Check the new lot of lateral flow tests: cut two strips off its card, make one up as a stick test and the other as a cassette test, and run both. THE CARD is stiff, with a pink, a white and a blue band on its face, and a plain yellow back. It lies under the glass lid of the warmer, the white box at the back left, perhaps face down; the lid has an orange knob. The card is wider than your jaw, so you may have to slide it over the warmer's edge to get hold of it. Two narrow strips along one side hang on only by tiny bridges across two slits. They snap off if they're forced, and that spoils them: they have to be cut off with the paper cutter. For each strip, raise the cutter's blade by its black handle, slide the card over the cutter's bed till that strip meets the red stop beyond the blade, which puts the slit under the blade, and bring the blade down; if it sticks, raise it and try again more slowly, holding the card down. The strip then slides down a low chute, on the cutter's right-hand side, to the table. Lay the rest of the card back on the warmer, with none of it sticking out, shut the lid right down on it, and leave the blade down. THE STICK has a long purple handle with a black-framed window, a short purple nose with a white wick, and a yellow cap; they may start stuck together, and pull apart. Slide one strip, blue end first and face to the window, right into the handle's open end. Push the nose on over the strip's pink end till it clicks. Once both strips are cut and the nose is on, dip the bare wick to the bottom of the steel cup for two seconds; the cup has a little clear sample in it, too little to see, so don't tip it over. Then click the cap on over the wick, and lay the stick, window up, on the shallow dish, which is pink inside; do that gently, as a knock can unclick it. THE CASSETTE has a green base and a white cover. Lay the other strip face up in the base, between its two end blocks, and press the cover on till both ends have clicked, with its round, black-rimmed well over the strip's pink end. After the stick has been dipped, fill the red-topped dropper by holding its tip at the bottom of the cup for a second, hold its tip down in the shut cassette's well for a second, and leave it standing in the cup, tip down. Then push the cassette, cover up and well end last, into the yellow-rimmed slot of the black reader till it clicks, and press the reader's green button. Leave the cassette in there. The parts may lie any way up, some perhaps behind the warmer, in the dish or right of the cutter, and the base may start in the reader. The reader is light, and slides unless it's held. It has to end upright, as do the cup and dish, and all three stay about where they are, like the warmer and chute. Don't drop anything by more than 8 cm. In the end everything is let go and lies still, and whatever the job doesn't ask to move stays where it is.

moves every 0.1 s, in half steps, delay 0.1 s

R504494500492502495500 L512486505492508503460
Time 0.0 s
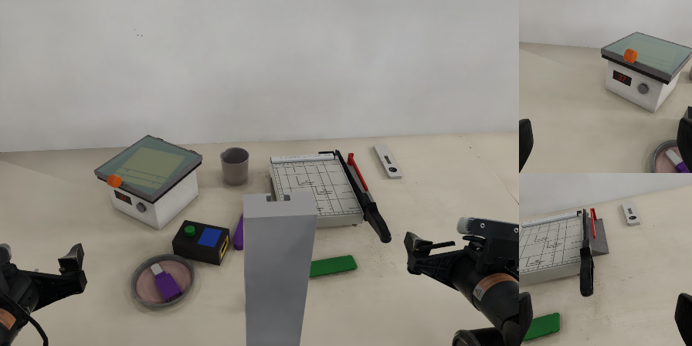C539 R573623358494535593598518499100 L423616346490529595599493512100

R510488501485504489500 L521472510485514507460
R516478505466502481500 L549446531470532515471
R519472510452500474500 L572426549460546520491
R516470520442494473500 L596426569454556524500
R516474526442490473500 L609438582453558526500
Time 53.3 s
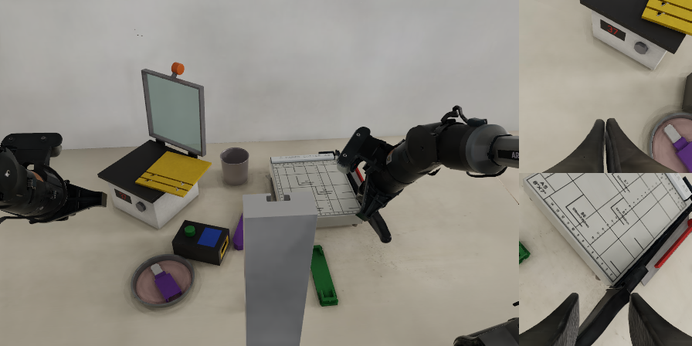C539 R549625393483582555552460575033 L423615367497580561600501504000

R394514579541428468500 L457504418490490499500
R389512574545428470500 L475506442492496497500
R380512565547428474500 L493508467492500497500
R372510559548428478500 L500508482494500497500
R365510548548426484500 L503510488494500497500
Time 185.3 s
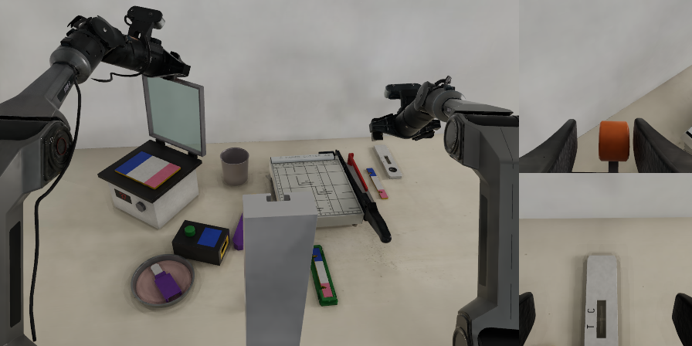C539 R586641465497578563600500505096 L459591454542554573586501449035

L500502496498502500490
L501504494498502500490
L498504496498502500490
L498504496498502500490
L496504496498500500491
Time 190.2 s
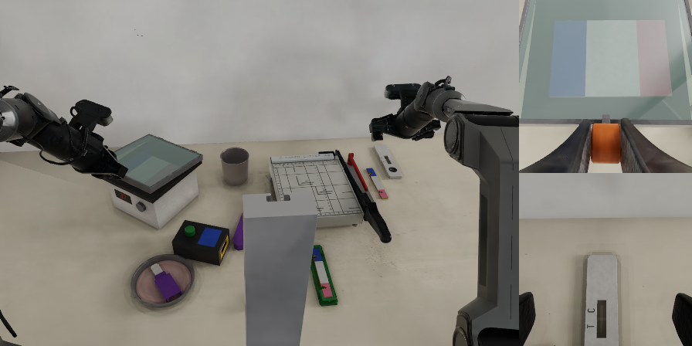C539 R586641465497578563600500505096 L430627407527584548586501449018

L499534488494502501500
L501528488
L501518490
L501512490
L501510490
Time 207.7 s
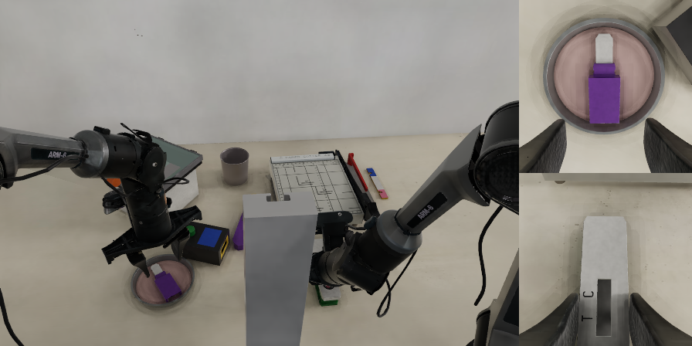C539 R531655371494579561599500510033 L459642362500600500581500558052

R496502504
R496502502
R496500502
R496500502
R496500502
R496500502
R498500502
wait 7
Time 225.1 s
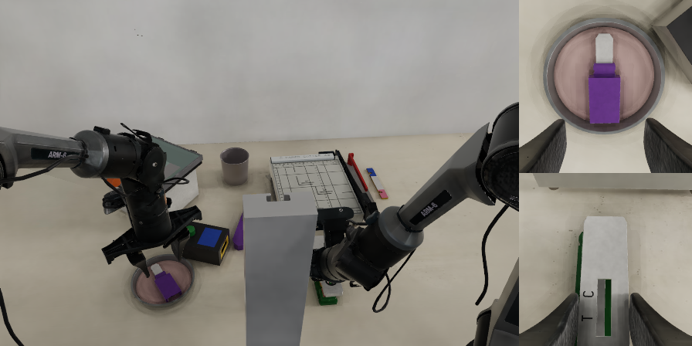C539 R534654372496579562600498509034 L459642362500600500581500558053

R534492503
R522492502
R512492501
R502492500
R496492500
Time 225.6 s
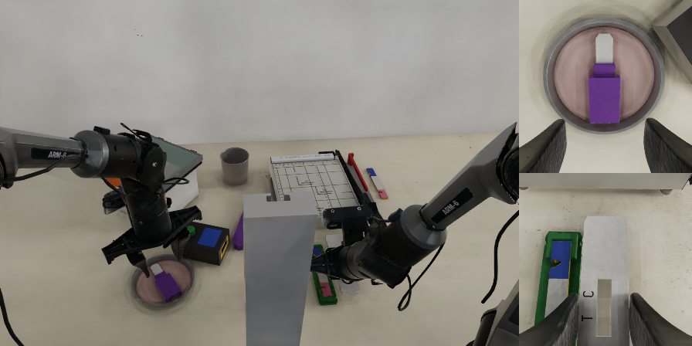C539 R541654373496579562600498509034 L459642362500600500581500558053

R494492499
R494492499
R494492499
R494492499
R494494499
R496494500
R496492500
R496494500
R494494499
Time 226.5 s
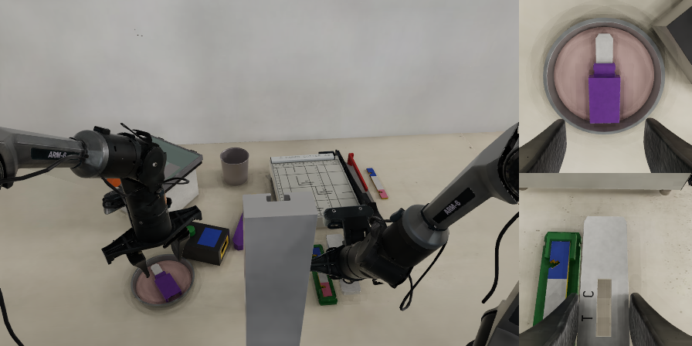C539 R541653373496579562600498509034 L459642362500600500581500558053

R494494499
R494494499
R494494499
R494494499
R496494500
R496494500
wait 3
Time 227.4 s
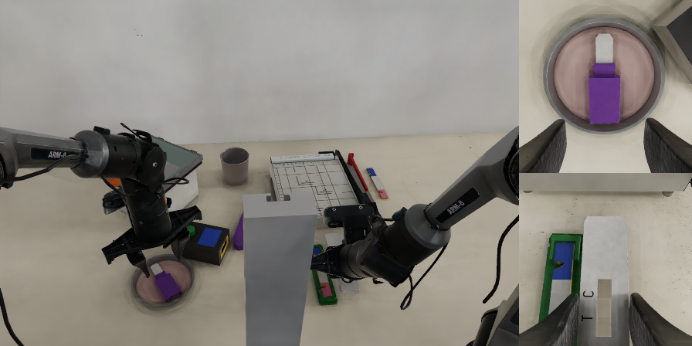C539 R540653373494578562600500509034 L459642362500600500581500558053

hold
R490500499
R480502498
R460502496
R444504497
R454510500
R472514501
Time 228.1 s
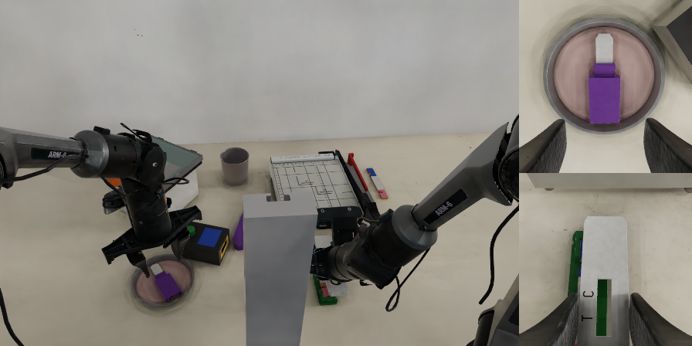C539 R534653372493579561600501510034 L459642362500600500581500558053

R488514503
R494510503
R495504506
R495500508
R495500508
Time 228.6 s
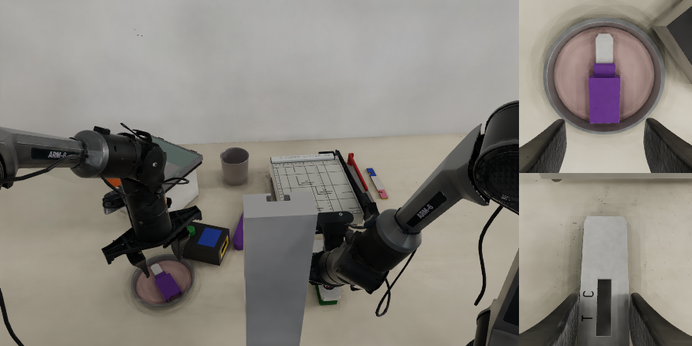C539 R532656371494579561600501509034 L459642362500600500581500558053

R497500508
R497498506
R497498506
R497498506
R497498506
R497498506
R497498506
R497498506
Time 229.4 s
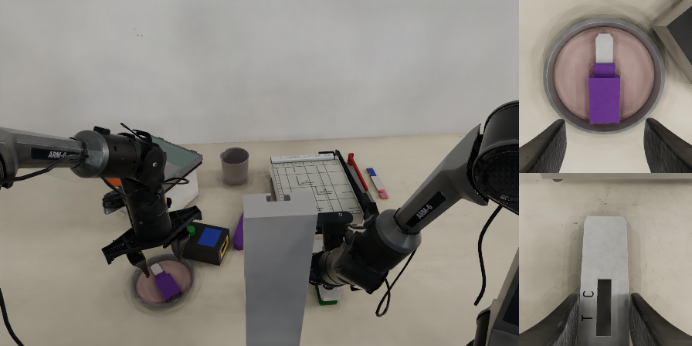C539 R532656371494579561600500509034 L459642362500600500581500558053

R497500506
R498500504
hold
R498502502
R498504502
R498504502
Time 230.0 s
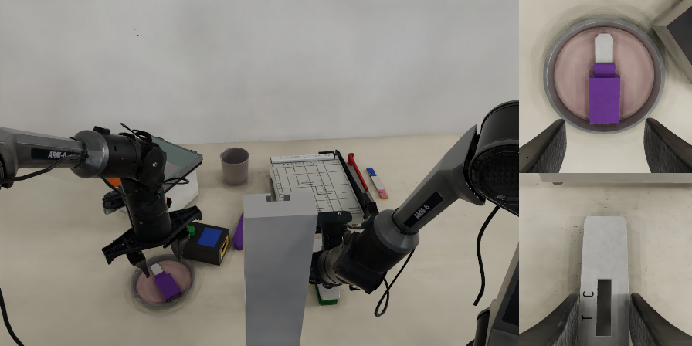C539 R531656372495579561600500509034 L459642362500600500581500558053

R498504502
hold
R498502500
R500502500
R500504500
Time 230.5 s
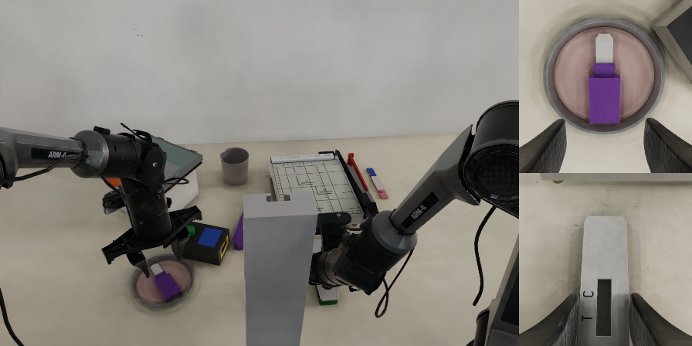C539 R531656372495579562600500509034 L459642362500600500581500558053

R500504498
R503504494
R504502496
R508502499
R508504501
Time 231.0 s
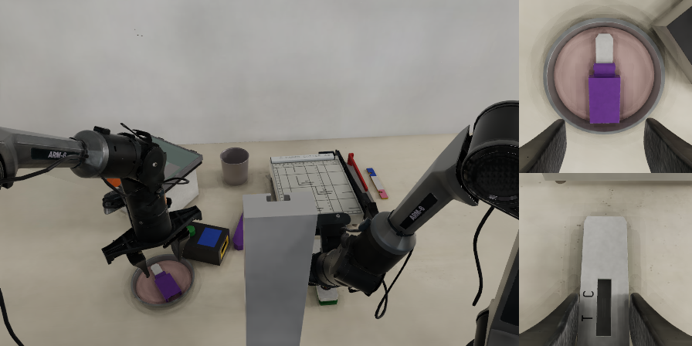C539 R531656372494578562600500509034 L459642362500600500581500558053

R508504503
R506504503
R506504503
R502504498
R500504498
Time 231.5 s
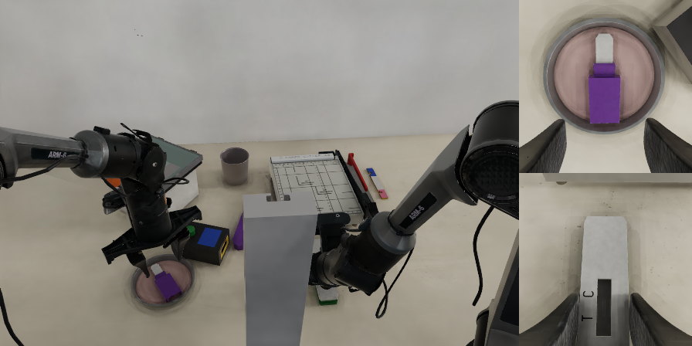C539 R531657372494578562600500510034 L459642362500600500581500558053

R500504496
R503504494
R504504496
R506506499
R508506499
R506506499
R506506499
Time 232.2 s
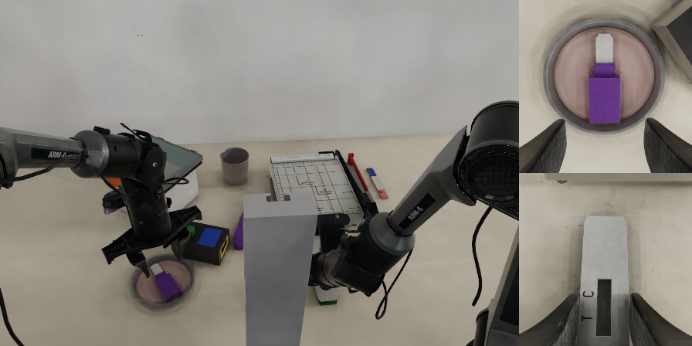C539 R530657372494578562600500510034 L459642362500600500581500558053

R506506499
R506506497
R506506497
R506506497
R508506497
R508506497
R506506497
R506506497
R506506497
R506506497
R506506497
R506506497
R506506497
R506506497
R506506497
R506506499
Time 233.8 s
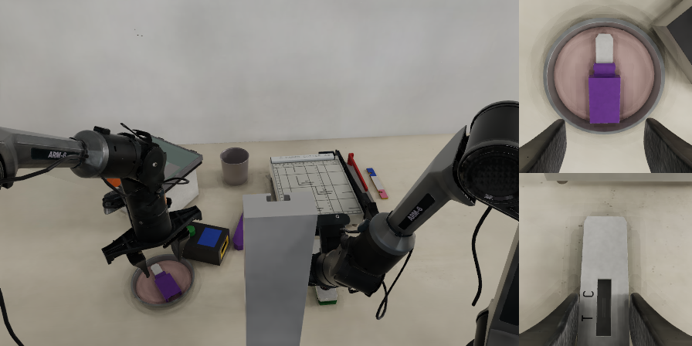C539 R530657372494578562600501510034 L459642362500600500581500558053

R504504498
R504504498
R504500498
R504496498
R502488498
R500478500
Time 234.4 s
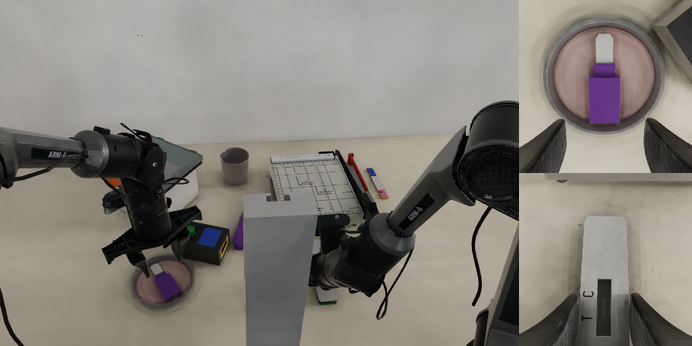C539 R531657372494578562600499510034 L459642362500600500581500558053

R496472502
R490470501
R492476503
R494482501501498506490
R512488503499498506490
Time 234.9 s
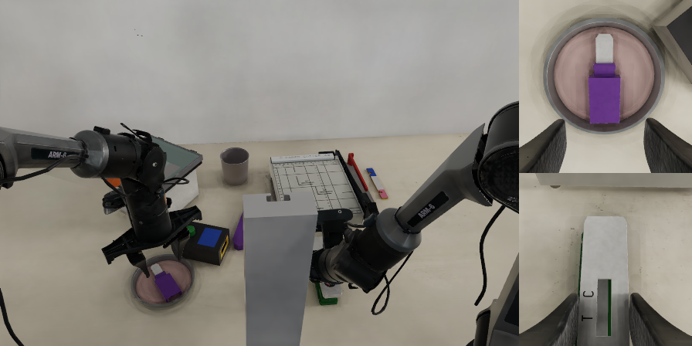C539 R532654372496578562600498509034 L459642362500600500581500558053

R532492505
R540494504
R536494503
R522492502
R514492501
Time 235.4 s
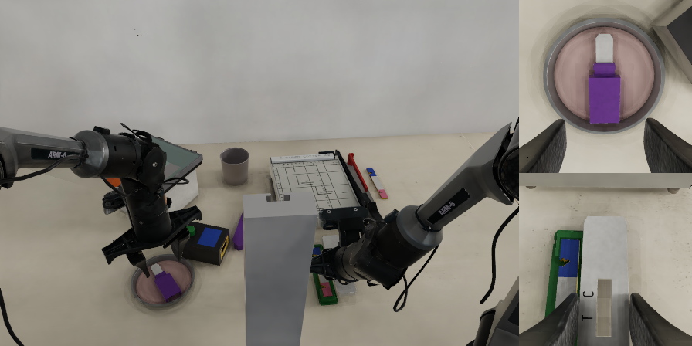C539 R539654373496579562600498509034 L459642362500600500581500558053

R504492500
R498494500
R494494501
R494492501
R496494500
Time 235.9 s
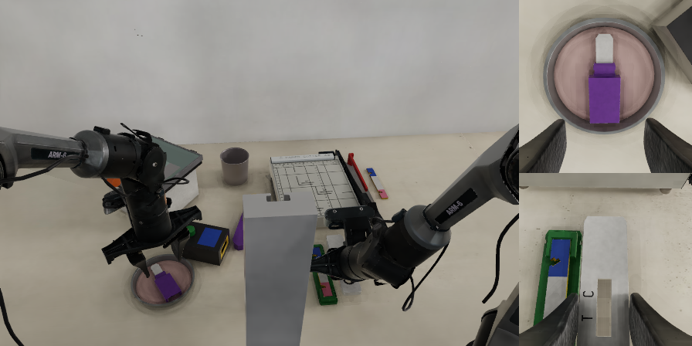C539 R541654373495579562600499510034 L459642362500600500581500558053

R496494500
R496492502
R496494502
R494492501
R494492499
R494494499
R494494499
R494492499
R494492499
R494494499
R494494499
R494494499
R494494499
R494494499
R494494499
R494494499
R494494499
R494494499
R496496500
